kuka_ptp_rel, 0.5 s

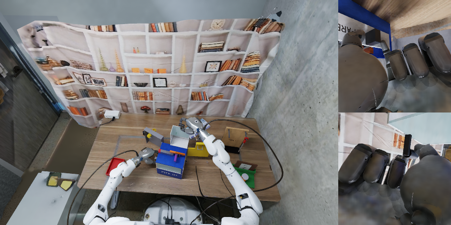R joints -29 -41 -26 -115 -26 -8 22, 641 -31 375, 39 57 -73, -89 2 -46, 14, tips -50 -144 235, -49 -167 234, -21 -135 138, -1 -137 134, 13 -143 127. L joints 48 45 24 -84 34 -30 -3, 535 139 69, 5 -49 -87, 98 -14 14, 34, tips -65 144 218, -65 187 218, -33 154 123, -15 157 118, 1 164 112. Camera -62 9 1343, 64 3 -77, 4 -100 -1

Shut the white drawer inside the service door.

R: GRIP(0.0)
L: PTP_REL {A1 0.23, A2 -0.30, A3 0.33, A4 -1.05, A5 0.25, A6 1.16, A7 -0.15}
L: GRIP(32.2)
